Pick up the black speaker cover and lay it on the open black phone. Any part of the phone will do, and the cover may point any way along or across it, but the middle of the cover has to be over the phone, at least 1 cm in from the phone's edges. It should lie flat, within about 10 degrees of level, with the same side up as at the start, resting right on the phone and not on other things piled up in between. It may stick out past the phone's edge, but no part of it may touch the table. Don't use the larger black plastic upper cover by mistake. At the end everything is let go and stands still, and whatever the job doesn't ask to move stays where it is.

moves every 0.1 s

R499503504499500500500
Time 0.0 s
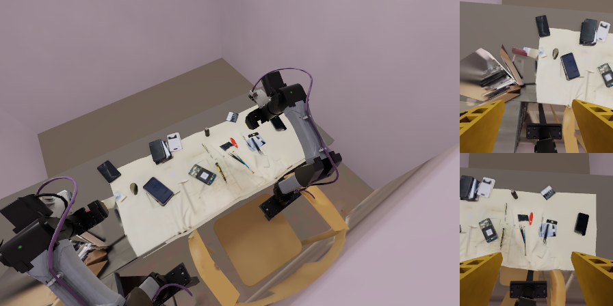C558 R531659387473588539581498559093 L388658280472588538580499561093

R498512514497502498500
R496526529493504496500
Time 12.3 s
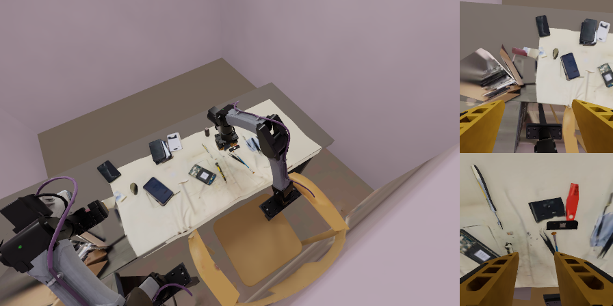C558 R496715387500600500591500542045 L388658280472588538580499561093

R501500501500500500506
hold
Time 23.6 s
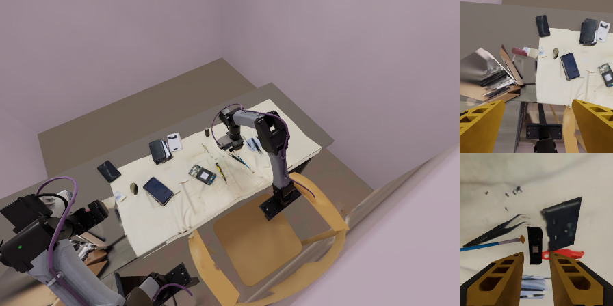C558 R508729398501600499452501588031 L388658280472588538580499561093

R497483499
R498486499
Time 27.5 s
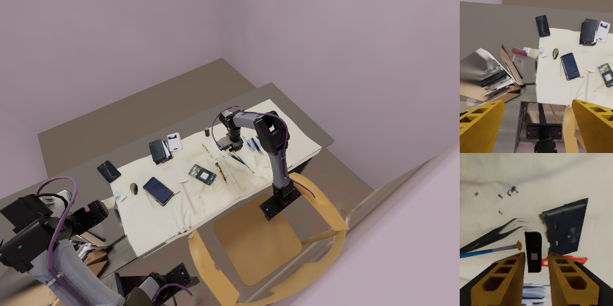C558 R507732398499600501453499588026 L388658280472588538580499561093

R501500498499499499492
R502500498499499499492
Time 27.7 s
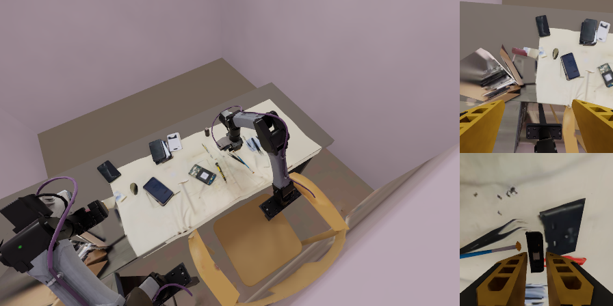C558 R507732398499600501453499588020 L388658280472588538580499561093

R502500498499500499492
R502500498499500499492
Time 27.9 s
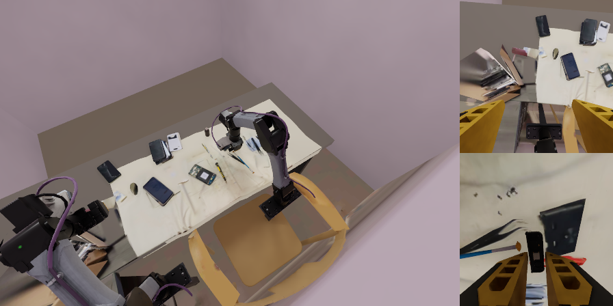C558 R507732398499600501453499588019 L388658280472588538580499561093

R502500498499500499495
R502500498499500499495
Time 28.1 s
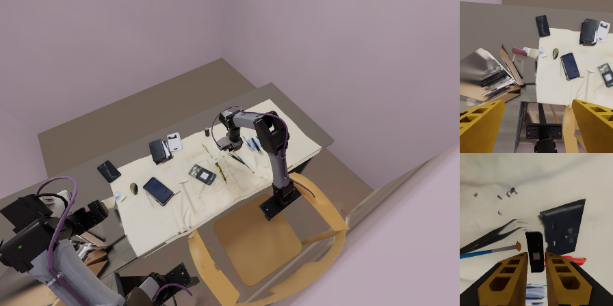C558 R507732398499600501453499588019 L388658280472588538580499561093

R502495498499500499506
R502490498
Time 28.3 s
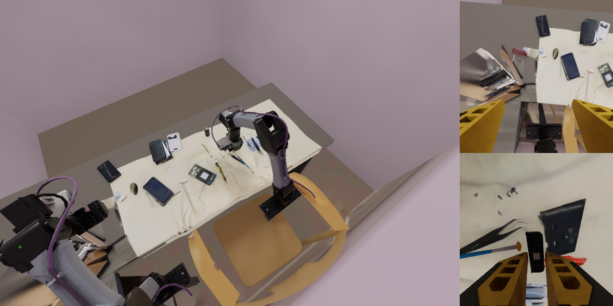C558 R507732398499600501453499588019 L388658280472588538580499561093

R502474498
R501458499
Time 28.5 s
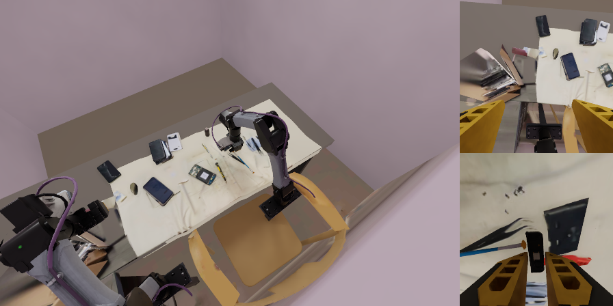C558 R508731396501600498453502588019 L388658280472588538580499561093

R498460502
R497467503502500502500
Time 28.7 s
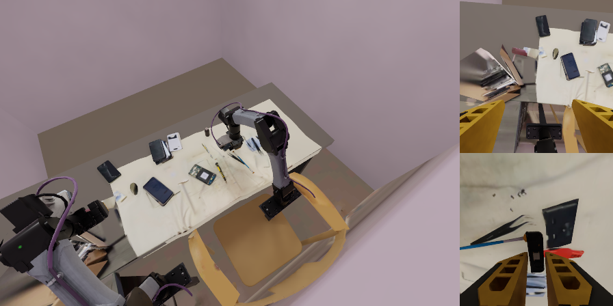C558 R508728397502600497453504588019 L388658280472588538580499561093

R499476501503500502500
R498478503504500503500
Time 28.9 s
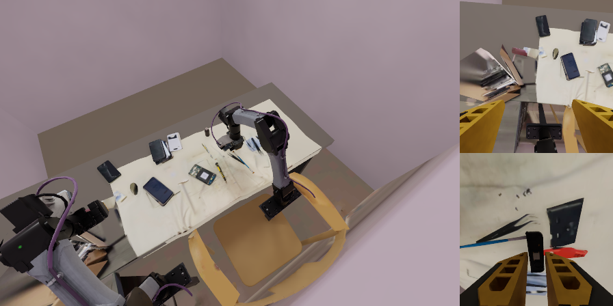C558 R509727396503600495453506588019 L388658280472588538580499561093

R496478506505500504500
R495479507505500504500
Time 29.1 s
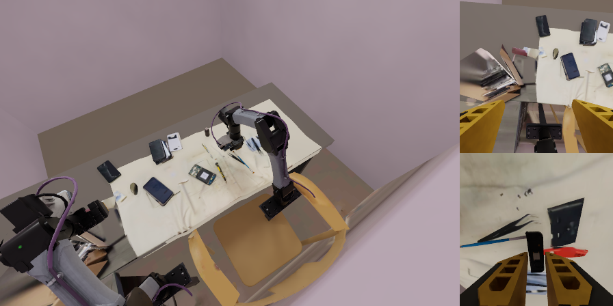C558 R509726395503600496452505588019 L388658280472588538580499561093

R495480507505500504500
R496485506504500503500
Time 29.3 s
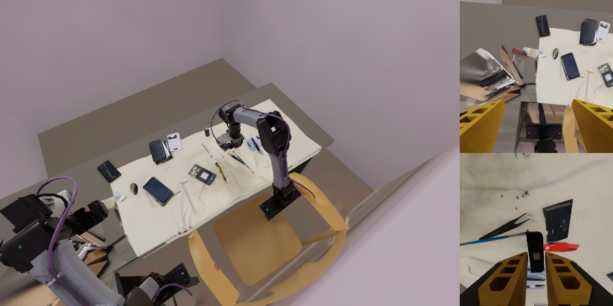C558 R508723397501600499452502588019 L388658280472588538580499561093

R498493503
hold
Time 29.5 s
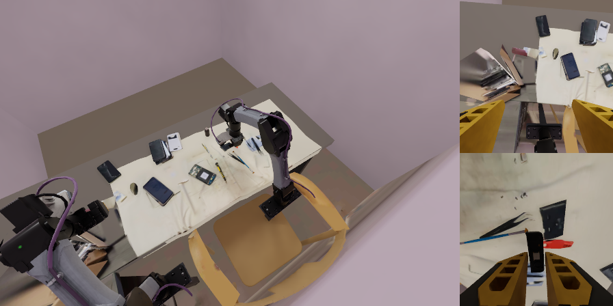C558 R507721397500600500452500588019 L388658280472588538580499561093

R501502500
R500502500
R500502500
R500502500
R500502500
R500502500
R500502500
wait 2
R492497492
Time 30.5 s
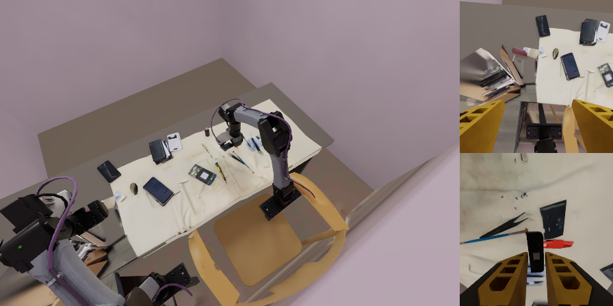C558 R507721397500600500452500588019 L388658280472588538580499561093

R483491484
R474488474
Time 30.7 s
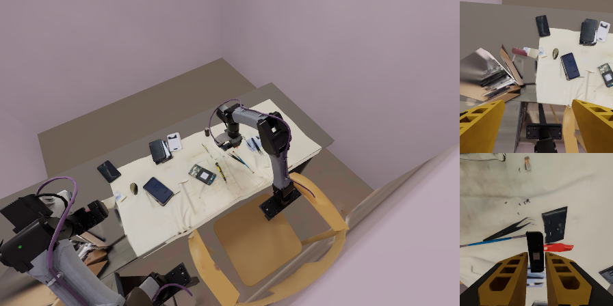C558 R504721394500600499451501587019 L388658280472588538580499561093

R469487470
R470486469
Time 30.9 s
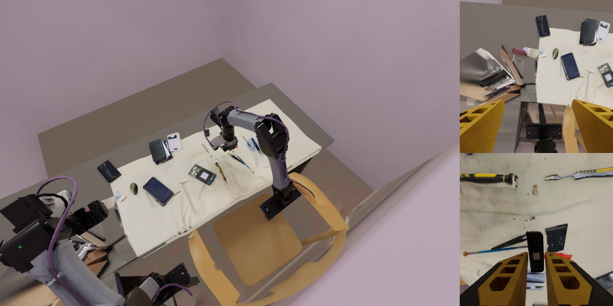C558 R499720389501600499449501586019 L388658280472588538580499561093

R481487479501504501500
R481489480501505501500
